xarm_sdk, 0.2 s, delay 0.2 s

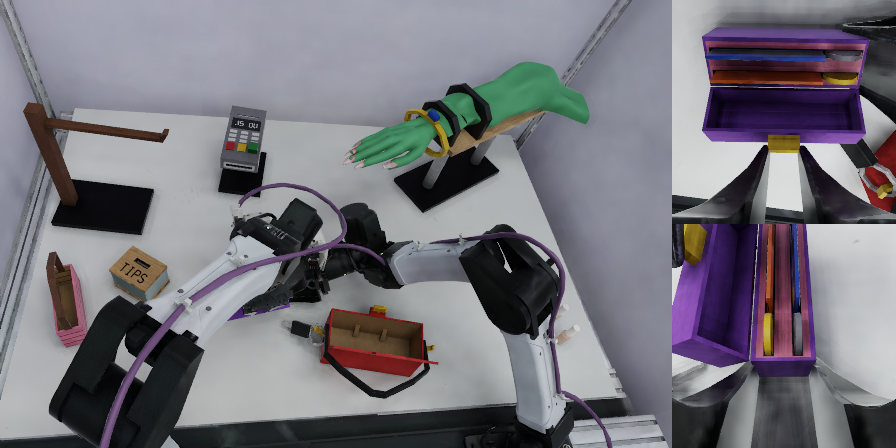R 317 102 21, -19 94 -28, 98 20 -1, 36. L 259 148 83, 35 8 -93, 23 -97 1, 22. Camera -118 200 859, 56 -21 -80, -11 -98 18
right.set_servo_cartesian([317.0, 102.3, 20.9, -178.5, -74.0, 99.8])
right.set_gripper_position(347)
left.set_servo_cartesian([258.5, 147.9, 82.9, 179.6, -21.1, 13.2])
left.set_gripper_position(214)

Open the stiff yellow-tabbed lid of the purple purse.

right.set_servo_cartesian([314.5, 102.2, 21.3, -177.6, -74.8, 99.8])
right.set_gripper_position(0)
left.set_servo_cartesian([260.8, 148.5, 84.7, 179.7, -21.8, 13.3])
left.set_gripper_position(183)
